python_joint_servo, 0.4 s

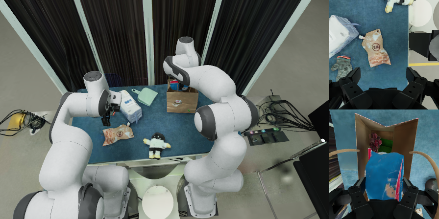R joints -13 9 24 -111 -4 118 57, 577 -150 278, -2 0 -100, -100 0 2, 65. L joints 0 -41 0 -154 1 112 45, 324 250 309, -1 2 -100, -100 1 1, 85. Camera -191 -11 1220, 52 -3 -85, -3 -100 2
right.servo_j([-0.232, 0.152, 0.420, -1.932, -0.062, 2.051, 1.001])
right.gripper.move(0.065)
left.servo_j([-0.005, -0.715, -0.002, -2.686, 0.015, 1.954, 0.779])
left.gripper.move(0.085)

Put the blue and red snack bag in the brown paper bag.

right.servo_j([-0.205, 0.147, 0.395, -1.954, -0.067, 2.082, 1.014])
right.gripper.move(0.085)
